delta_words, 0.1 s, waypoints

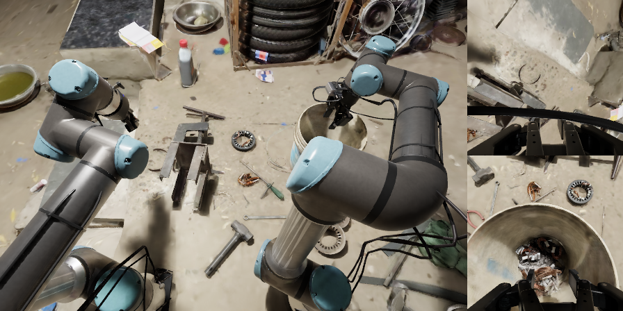R 366 724 649, -17 98 -3, -14 0 99, 55. L -309 587 543, -2 87 50, -54 -43 72, 30. Camera 989, 1 83 56, 100 -1 0

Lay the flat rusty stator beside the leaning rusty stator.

R near 1 tipaway 0 open 1 L left 49 up 33 near 75 ccw 4 tipright 4 close 1
